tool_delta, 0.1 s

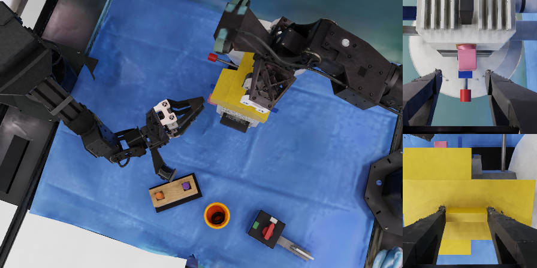R 98 626 240, -27 95 15, 38 -3 92, 36. L -2 750 219, 88 0 47, 0 100 0, 38. Camera 911, 0 98 20, 100 0 0

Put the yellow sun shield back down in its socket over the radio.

R497499500500502500464 L500500500500500500499
